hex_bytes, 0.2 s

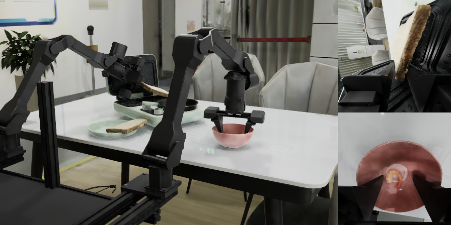R 202 394 1274, -2 100 1, 95 2 -32, 68. L -113 306 1769, 67 48 57, -37 88 -31, 23. Camera 427, 0 24 97, 100 1 0

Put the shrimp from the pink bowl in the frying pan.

7FB7FE8258008008003438087E07F67E28067F97BB
